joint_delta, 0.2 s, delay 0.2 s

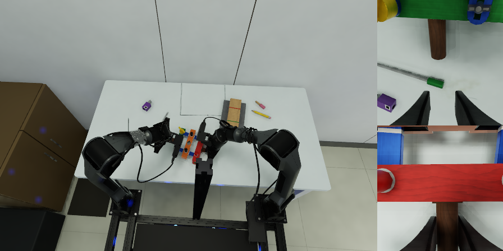R joints 42 106 -54 15 29 -46, 243 -49 28, 5 24 -97, 97 -25 -1, 20. L joints -39 92 -47 35 42 40, 282 175 91, 38 17 -91, -90 28 -32, 25. Camera -179 21 1016, 49 3 -87, 4 -100 -1

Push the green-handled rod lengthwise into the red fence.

R500500500500500500480 L591554435410459456501
